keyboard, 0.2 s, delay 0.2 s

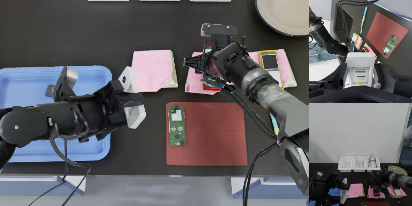R 148 787 428, 0 89 45, -100 -3 6, 48. L -53 588 226, 74 57 35, -49 82 -30, 47. Camera 854, -1 93 38, 100 1 0

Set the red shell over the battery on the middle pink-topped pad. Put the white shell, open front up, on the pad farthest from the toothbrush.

R> x45 L> d9 r26 s4 e1 l5 x43
